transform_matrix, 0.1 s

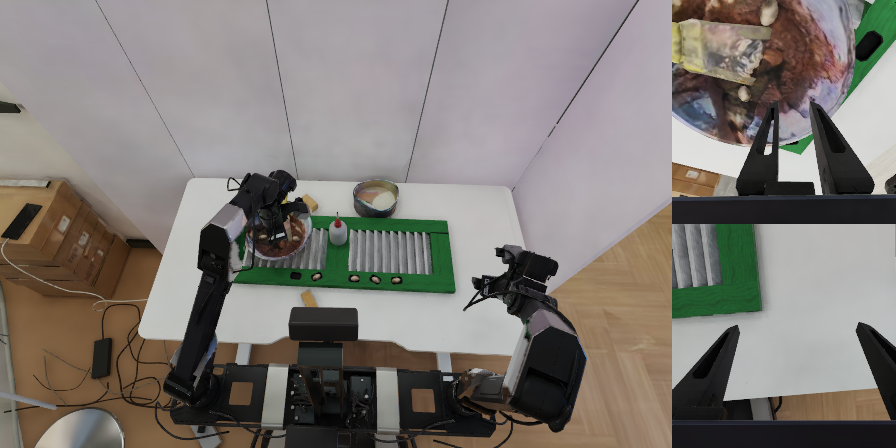R 258 -411 185, 57 -6 -82, -10 -100 0, 96. L 409 170 143, 7 1 -100, -93 -36 -7, 26. Camera -117 -37 1054, 53 3 -85, 3 -100 -2
right matrix: 0.813 -0.098 0.574 0.258 -0.078 -0.995 -0.059 -0.411 0.577 0.003 -0.817 0.185; gripper: 0.096
left matrix: 0.362 -0.930 0.068 0.409 -0.932 -0.362 0.010 0.170 0.015 -0.067 -0.998 0.143; gripper: 0.026

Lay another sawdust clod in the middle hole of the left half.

right matrix: 0.813 -0.098 0.574 0.258 -0.078 -0.995 -0.059 -0.412 0.577 0.003 -0.817 0.185; gripper: 0.098
left matrix: 0.355 -0.930 0.094 0.438 -0.935 -0.355 0.020 0.218 0.015 -0.095 -0.995 0.125; gripper: 0.028
